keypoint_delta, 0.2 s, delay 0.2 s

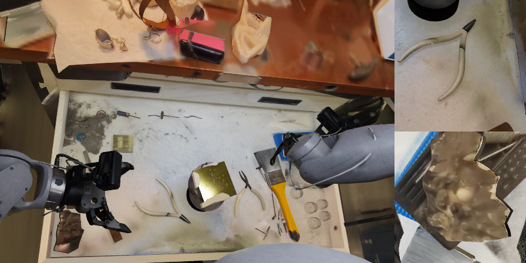R 495 798 262, 38 84 39, 71 1 -71, 89. L 34 723 94, 93 36 -4, 3 -17 -99, 121. Camera 854, 22 92 33, 97 -24 0

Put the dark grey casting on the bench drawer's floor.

R502503499545500455453499546
